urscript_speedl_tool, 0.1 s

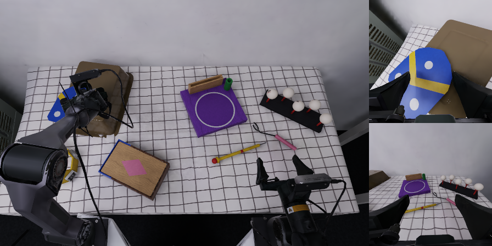R 283 677 184, -10 25 96, 100 3 9, 100. L -351 737 420, -49 74 46, 83 24 50, 92. Camera 850, 1 91 41, 100 -1 0

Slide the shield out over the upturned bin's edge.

speedl(in_tool([0.000, 0.000, 0.000, 0.00, 0.00, 0.00]), a=5) # right
rq_move(0) # right
speedl(in_tool([0.000, 0.000, 0.000, 0.00, 0.00, 0.00]), a=5) # left
rq_move(25) # left
